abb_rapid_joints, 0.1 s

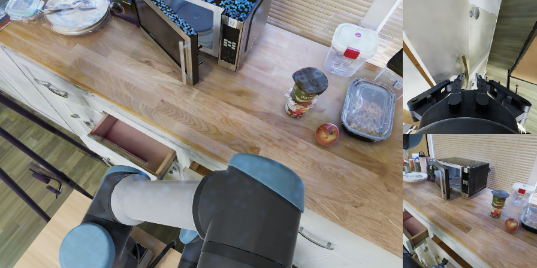R joints -258 -46 147 -170 -58 -1, 308 -181 -142, 45 41 -79, -87 0 -50, 30. Camera 81 -239 879, 39 23 -89, 51 -86 0
MoveAbsJ [-258.0,-45.7,146.7,-170.2,-58.1,-0.7], vmax, fine, tool0;
g_MoveTo 30.1;

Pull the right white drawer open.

MoveAbsJ [-260.3,-45.8,147.9,-169.8,-59.1,-3.1], vmax, fine, tool0;
g_MoveTo 30.3;
